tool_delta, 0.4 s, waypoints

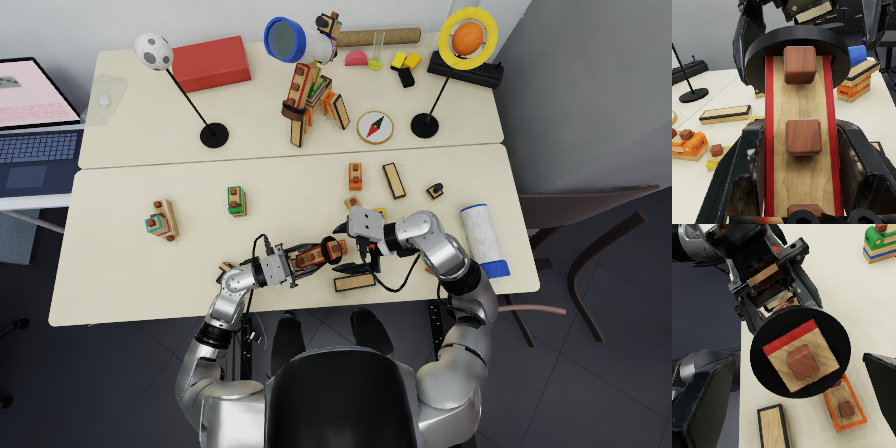R 3 553 102, -86 50 -11, 1 22 97, 73. L -32 585 98, 94 1 34, 33 16 -93, 31. Camera 703, 0 96 27, 100 0 0

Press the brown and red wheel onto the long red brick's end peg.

R406557398479471502500 L500500500500500500488
